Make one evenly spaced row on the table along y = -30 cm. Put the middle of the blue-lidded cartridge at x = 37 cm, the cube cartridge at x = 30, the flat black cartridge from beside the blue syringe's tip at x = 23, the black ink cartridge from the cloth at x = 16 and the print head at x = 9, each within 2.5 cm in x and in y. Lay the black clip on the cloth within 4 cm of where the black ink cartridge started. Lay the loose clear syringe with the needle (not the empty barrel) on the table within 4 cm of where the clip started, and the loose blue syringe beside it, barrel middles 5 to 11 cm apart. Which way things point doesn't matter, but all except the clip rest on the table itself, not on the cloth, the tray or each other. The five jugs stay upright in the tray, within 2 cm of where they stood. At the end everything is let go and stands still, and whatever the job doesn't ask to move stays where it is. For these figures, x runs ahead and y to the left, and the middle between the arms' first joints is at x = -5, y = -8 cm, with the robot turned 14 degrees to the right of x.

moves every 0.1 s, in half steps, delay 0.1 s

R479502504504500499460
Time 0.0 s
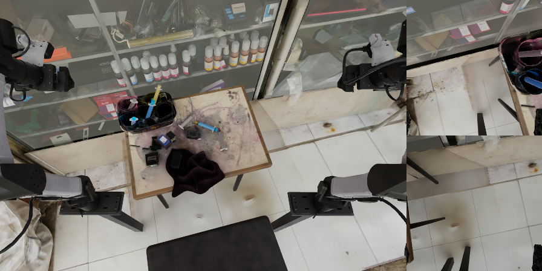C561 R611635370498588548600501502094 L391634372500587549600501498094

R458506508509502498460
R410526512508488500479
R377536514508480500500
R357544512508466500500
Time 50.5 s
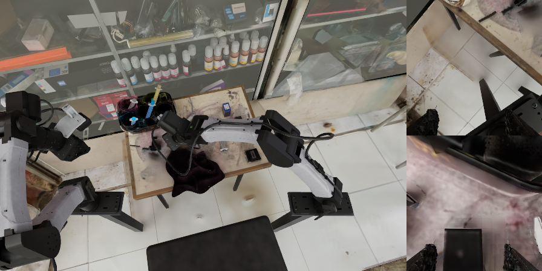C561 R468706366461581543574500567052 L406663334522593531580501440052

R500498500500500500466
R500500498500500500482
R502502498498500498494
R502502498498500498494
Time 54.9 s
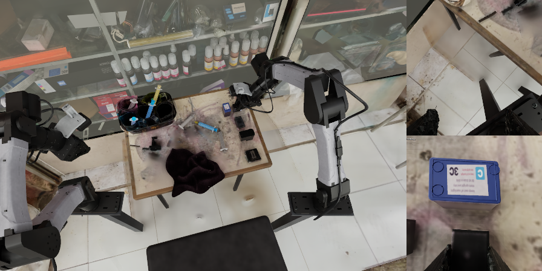C561 R534706400442581488477498597025 L406663334522593531580501441052

R505500497
R505500497499500496528
R504500499501500496528
R504498503501500496517
R501494506
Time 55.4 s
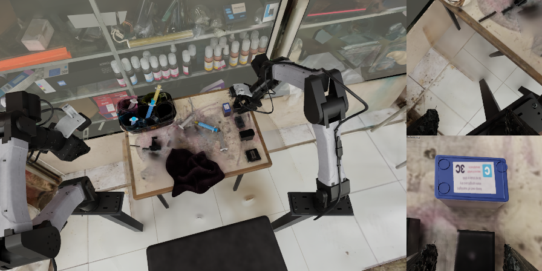C561 R534706399443581487477499597051 L406663334522593531580501441052

R499494506
R499492508
R507462495497502495500
R515432483492504490500
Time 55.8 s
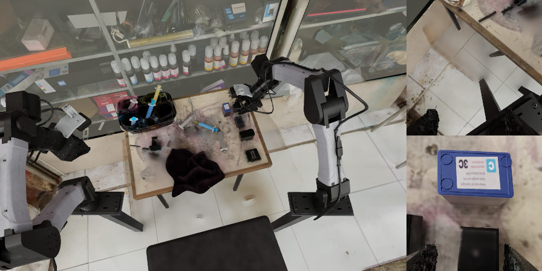C561 R535707399444582486477501597052 L406663334522593531580501441052

R515402485494508478500
R512378490500510467500
R486380501511510472500
R463398501519508477500
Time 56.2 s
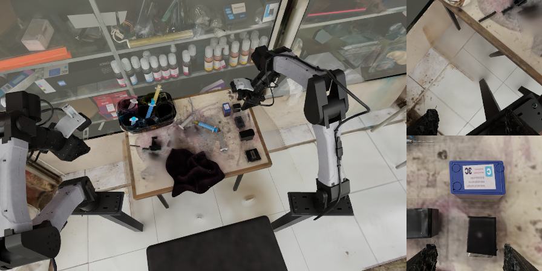C561 R536696399453587486480505598052 L406663334522593531580501441052

R463450489511504486500
R471488491507502493500
R488498498
R497496504
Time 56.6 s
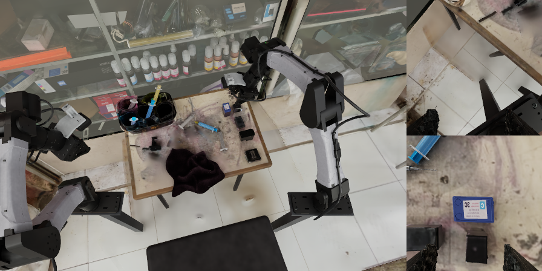C561 R530689397459591490479501598052 L406663334522593531580501441052

R499494508
R497492507506502503500
R497490507506502503500
R497490507506502503500
R497490507506502503500
